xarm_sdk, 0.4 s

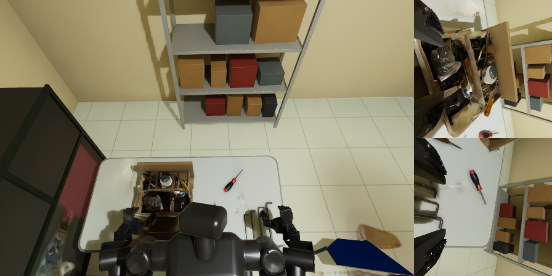R 267 -335 189, 79 20 -58, 25 -97 1, 82. L 265 326 183, 77 -24 -59, -29 -96 1, 82. Camera -112 -24 1392, 57 2 -82, 0 -100 -2
right.set_servo_cartesian([266.7, -334.9, 188.5, 178.7, -54.3, 15.5])
right.set_gripper_position(850)
left.set_servo_cartesian([265.1, 325.6, 183.3, 178.6, -53.9, -15.9])
left.set_gripper_position(850)

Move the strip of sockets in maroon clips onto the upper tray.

left.set_servo_cartesian([271.2, 312.9, 179.6, 178.5, -51.2, -16.9])
left.set_gripper_position(839)
